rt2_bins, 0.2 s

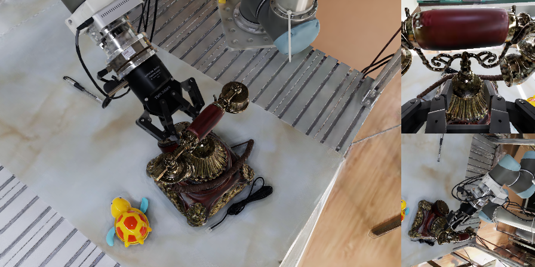R 513 148 170, 10 83 -54, 99 -12 0, 48. Camera 767 332 750, -40 -27 -87, -60 80 3

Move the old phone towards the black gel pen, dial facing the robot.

0 128 129 128 128 128 128 118
